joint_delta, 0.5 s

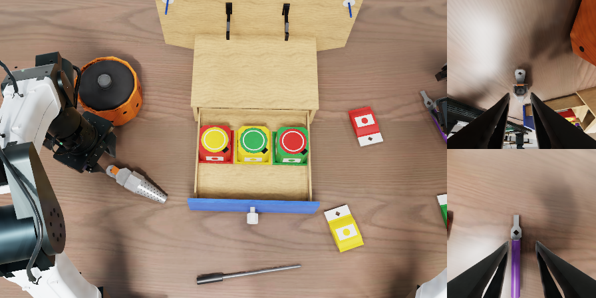R joints -25 119 72 -19 -21 -41, 434 -397 27, 50 15 -85, 33 -94 2, 41. L joints 10 109 73 -64 11 -49, 301 274 73, -13 -23 -96, 88 -48 0, 33. Camera 11 34 915, 35 2 -94, 1 -100 -2

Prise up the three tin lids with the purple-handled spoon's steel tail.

R500501480501498501499 L500500500500500500501
